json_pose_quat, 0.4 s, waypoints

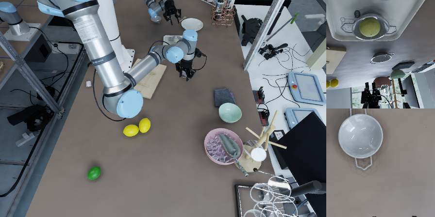R 508 -266 120, 1 0 -100, 80 -60 0, 52. L 433 189 222, 31 -87 -38, 95 27 14, 48. Camera 413 -1129 1003, -3 57 -82, 100 6 1
{"right": {"position": [0.508, -0.266, 0.120], "rotation": [0.001, -0.895, -0.447, -0.004], "gripper": 0.052}, "left": {"position": [0.433, 0.189, 0.222], "rotation": [0.477, 0.531, 0.640, -0.284], "gripper": 0.048}}

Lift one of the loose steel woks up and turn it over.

{"right": {"position": [0.509, -0.175, 0.104], "rotation": [0.000, -0.871, -0.491, 0.000]}, "left": {"position": [0.427, 0.169, 0.267], "rotation": [0.344, 0.324, 0.694, -0.544]}}
